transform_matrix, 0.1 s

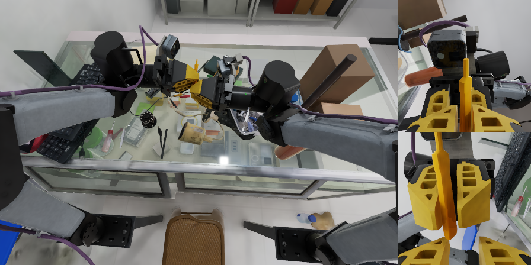R 335 37 239, 11 99 1, 24 -2 -97, 20. L 366 41 257, 2 -100 0, -27 -1 96, 8. Camera 67 4 585, 42 4 -91, 6 -100 -2
right matrix: 0.965 0.239 0.110 0.335 -0.109 -0.019 0.994 0.037 0.239 -0.971 0.008 0.239; gripper: 0.020
left matrix: 0.962 -0.271 0.017 0.366 0.017 -0.005 -1.000 0.041 0.272 0.962 -0.001 0.257; gripper: 0.008

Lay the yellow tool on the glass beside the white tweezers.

right matrix: 0.961 0.245 0.126 0.338 -0.126 -0.014 0.992 0.037 0.245 -0.969 0.017 0.241; gripper: 0.021
left matrix: 0.970 -0.243 0.001 0.362 -0.003 -0.015 -1.000 0.042 0.243 0.970 -0.015 0.251; gripper: 0.004
